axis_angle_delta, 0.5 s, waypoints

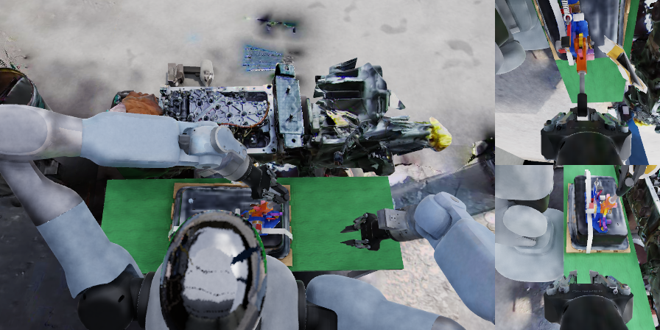R 199 -298 710, 2 45 -89, 100 3 4, 26. L 279 -130 773, -13 -66 -74, 99 -11 -7, 20. Camera -28 -38 1726, 38 1 -92, 6 -100 1

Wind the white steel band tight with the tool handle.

right position: 0.0 0.0 0.0; rotation: -0.78 -0.38 0.50 0.1; gripper: 2.6
left position: 0.2 -4.6 -3.6; rotation: 0.82 0.48 0.32 5.6; gripper: 0.0
